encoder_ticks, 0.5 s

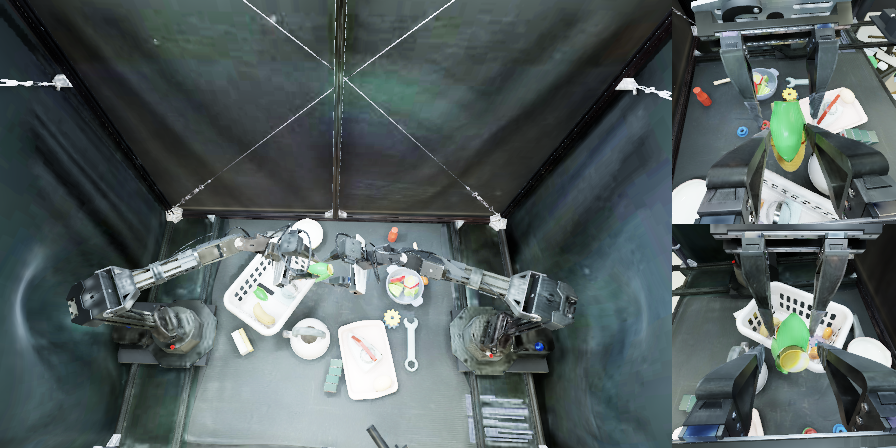R joints -24 -5 17 49 27 -55, 122 21 285, 0 87 -49, 100 -2 -3, 53. L joints 31 -14 23 -52 40 63, 124 49 289, -10 -85 -51, -99 9 4, 33. Camera -228 1 1248, 45 0 -89, 2 -100 1
1779,1988,2243,2605,2352,1426,53,2399,1892,2314,1459,2498,2762,33

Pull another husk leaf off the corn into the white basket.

1772,1991,2258,2634,2348,1396,54,2399,1892,2314,1461,2498,2762,0
